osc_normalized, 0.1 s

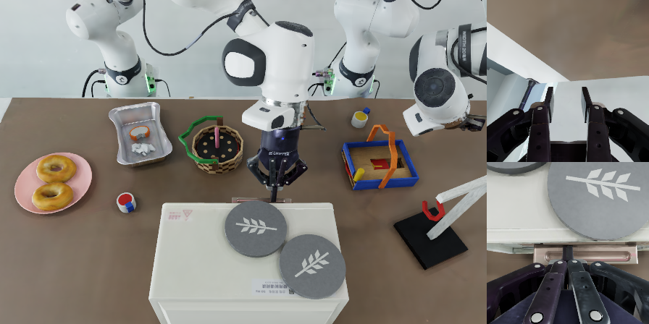R 636 54 194, 48 -4 -88, -3 -100 3, 0. L 409 546 177, -38 60 -70, -64 -72 -27, 34. Camera 1059 -40 887, -59 4 -80, 2 100 3

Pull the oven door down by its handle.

[-0.002, -0.001, -0.004, 0.000, 0.000, 0.000, 1.00, 0.000, 0.000, 0.000, 0.000, 0.000, 0.000, 0.23]
